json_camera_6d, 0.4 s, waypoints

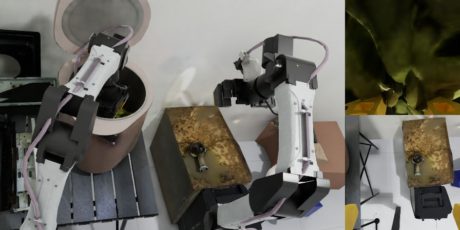R 171 -40 898, -32 19 93, 95 0 32, 94. L -170 -3 957, -5 63 77, 40 -70 60, 31. Camera 895, 27 -61 -74
{"right": {"position": [0.171, -0.040, 0.898], "rotation": [-0.063, -0.982, 0.179, 0.946, -0.002, 0.325], "gripper": 0.094}, "left": {"position": [-0.170, -0.003, 0.957], "rotation": [-0.916, -0.339, 0.213, 0.397, -0.695, 0.599], "gripper": 0.031}}

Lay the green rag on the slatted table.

{"right": {"position": [0.171, -0.040, 0.898], "rotation": [-0.063, -0.982, 0.177, 0.946, -0.002, 0.325], "gripper": 0.094}, "left": {"position": [-0.127, -0.102, 0.846], "rotation": [-0.826, -0.559, 0.076, 0.560, -0.799, 0.219], "gripper": 0.000}}
